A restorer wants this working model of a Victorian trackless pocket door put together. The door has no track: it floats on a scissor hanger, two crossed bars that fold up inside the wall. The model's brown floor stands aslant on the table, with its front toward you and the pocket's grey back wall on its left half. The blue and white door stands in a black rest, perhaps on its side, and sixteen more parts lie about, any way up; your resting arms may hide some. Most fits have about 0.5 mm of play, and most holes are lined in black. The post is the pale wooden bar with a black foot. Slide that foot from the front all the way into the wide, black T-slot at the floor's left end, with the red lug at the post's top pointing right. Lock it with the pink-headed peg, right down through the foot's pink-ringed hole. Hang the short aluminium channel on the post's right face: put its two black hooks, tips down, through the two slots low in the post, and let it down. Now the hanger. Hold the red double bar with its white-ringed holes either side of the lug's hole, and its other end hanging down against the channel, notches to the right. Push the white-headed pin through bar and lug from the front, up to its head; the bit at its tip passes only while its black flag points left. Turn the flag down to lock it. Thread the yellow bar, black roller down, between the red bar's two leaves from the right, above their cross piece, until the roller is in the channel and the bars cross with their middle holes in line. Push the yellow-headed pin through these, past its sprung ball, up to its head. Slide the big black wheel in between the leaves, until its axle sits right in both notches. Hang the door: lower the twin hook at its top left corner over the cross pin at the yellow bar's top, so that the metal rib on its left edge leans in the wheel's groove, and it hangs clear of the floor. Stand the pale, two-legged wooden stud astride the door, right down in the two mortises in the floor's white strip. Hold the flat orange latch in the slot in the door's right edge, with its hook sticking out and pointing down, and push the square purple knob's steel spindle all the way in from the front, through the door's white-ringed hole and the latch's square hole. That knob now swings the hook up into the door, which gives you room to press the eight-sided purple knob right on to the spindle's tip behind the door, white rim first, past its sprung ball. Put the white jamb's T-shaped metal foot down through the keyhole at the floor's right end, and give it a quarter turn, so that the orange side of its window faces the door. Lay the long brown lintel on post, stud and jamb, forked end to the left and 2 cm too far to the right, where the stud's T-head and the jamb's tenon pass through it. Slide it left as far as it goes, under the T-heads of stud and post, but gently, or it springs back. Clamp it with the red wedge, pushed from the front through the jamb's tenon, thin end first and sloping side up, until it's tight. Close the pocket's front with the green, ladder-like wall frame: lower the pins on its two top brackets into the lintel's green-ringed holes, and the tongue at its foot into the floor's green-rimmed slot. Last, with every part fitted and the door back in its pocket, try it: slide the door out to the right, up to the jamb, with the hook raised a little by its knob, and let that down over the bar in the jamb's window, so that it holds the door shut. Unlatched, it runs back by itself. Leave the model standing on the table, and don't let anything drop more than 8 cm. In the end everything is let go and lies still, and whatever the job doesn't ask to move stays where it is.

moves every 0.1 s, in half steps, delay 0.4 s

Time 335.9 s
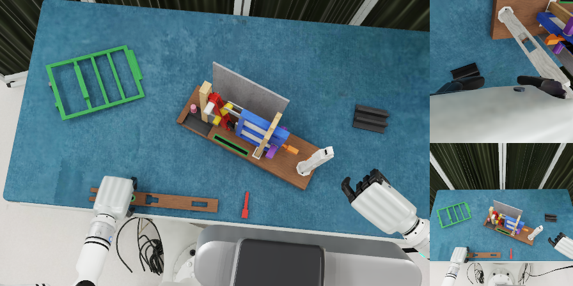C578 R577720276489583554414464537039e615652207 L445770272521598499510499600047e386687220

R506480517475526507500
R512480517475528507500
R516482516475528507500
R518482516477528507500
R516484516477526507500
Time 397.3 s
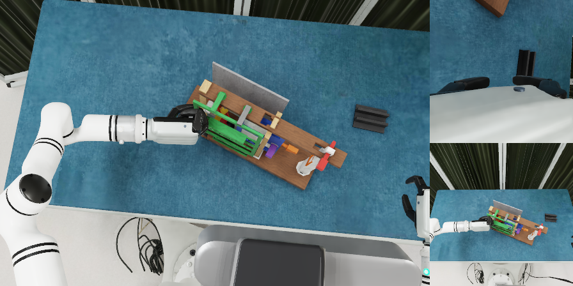C578 R610730273476581554508447584028e616666189 L490725322546539580587500450009e418673265

L497510494
L497510494
L497510494
L497510494
L497510494
L497510494
L497510494
L499510494498504502496
L499510494498506502496
L499508492
L499506494
L499506494
L499508494
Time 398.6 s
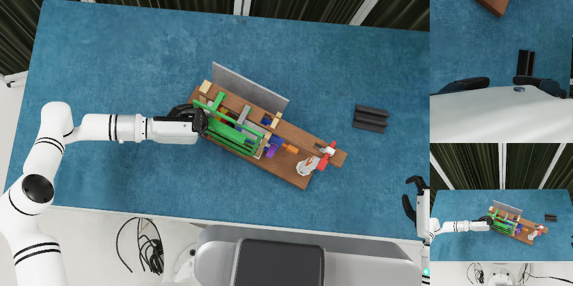C578 R610730273476581554508447584028e616666189 L490726322547539579586500449009e419674265

L499508494
L497508494
L497506494
L497506494
L497506494
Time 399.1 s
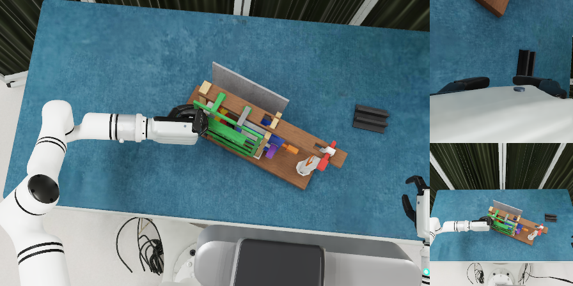C578 R610730273476581554508447584028e616666189 L490727322547540579586501448009e420675265

L497506494
L497504494
L497504494
L497506494
L497506494
L497506494
L498504496
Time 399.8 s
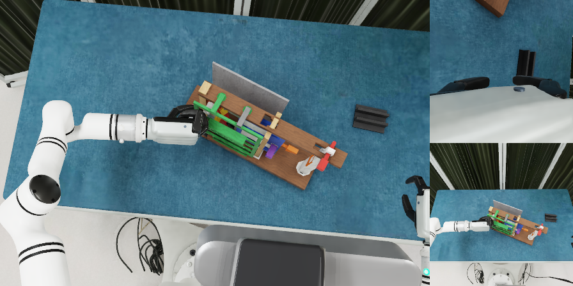C578 R610730273476581554508447584028e616666189 L490727322547539579586500448009e420676265

L498504496
L500504496
L500504496
R487510495500504514500 L498504496500500500514
R473520491498510530500 L498504496500500500505
R463526490496512537500 L498504496498502500507
